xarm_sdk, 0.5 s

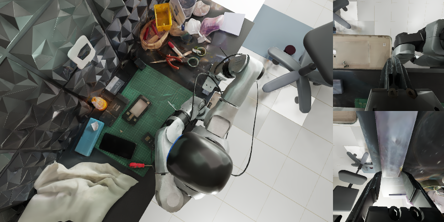R 79 -406 10, -1 -34 -94, 100 0 -1, 41. L 18 -186 -2, -41 0 -91, -2 100 1, 1. Camera 96 21 921, 10 -16 -98, -86 -52 0
right.set_servo_cartesian([79.4, -405.6, 9.7, -179.4, 19.9, 89.9])
right.set_gripper_position(424)
left.set_servo_cartesian([18.2, -186.2, -1.7, 179.6, -24.0, -178.6])
left.set_gripper_position(7)

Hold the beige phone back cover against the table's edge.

right.set_servo_cartesian([79.9, -405.4, 9.7, -179.4, 20.0, 89.9])
right.set_gripper_position(625)
left.set_gripper_position(0)
